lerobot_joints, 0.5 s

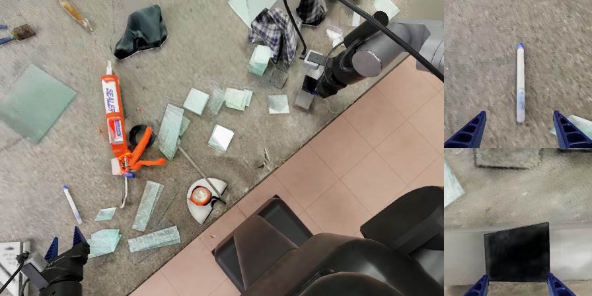R joints -8 -93 37 -94 -94 40 -111, 274 -496 48, 22 9 -97, 39 -92 0, 50. L joints 11 34 12 -110 51 42 109, 412 359 96, 80 -17 -58, -21 -98 0, 60. Camera 234 -62 822, 11 -9 -99, -65 -76 0
{"right_j1.pos": -8.0, "right_j2.pos": -92.6, "right_j3.pos": 37.4, "right_j4.pos": -93.7, "right_j5.pos": -94.4, "right_j6.pos": 39.5, "right_j7.pos": -110.9, "right_grip.pos": 48, "left_j1.pos": 11.4, "left_j2.pos": 33.9, "left_j3.pos": 11.9, "left_j4.pos": -110.3, "left_j5.pos": 51.5, "left_j6.pos": 41.7, "left_j7.pos": 109.0, "left_grip.pos": 58}

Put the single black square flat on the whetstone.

{"right_j1.pos": -8.3, "right_j2.pos": -90.8, "right_j3.pos": 37.9, "right_j4.pos": -92.3, "right_j5.pos": -93.2, "right_j6.pos": 39.3, "right_j7.pos": -111.0, "right_grip.pos": 7, "left_j1.pos": 11.4, "left_j2.pos": 33.9, "left_j3.pos": 11.9, "left_j4.pos": -110.3, "left_j5.pos": 51.5, "left_j6.pos": 41.7, "left_j7.pos": 109.0, "left_grip.pos": 58}
